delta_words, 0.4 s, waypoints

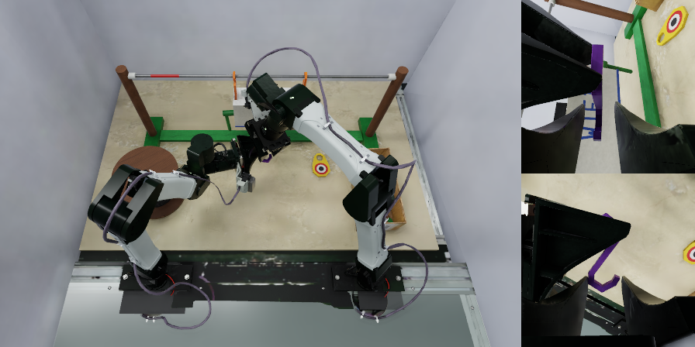R 20 756 474, -29 93 21, 85 15 50, 38. L 4 782 522, 96 8 28, -2 98 -22, 36. Camera 957, 1 88 48, 100 -1 0

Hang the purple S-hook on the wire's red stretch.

R close 38 L away 2 tipaway 0 close 36
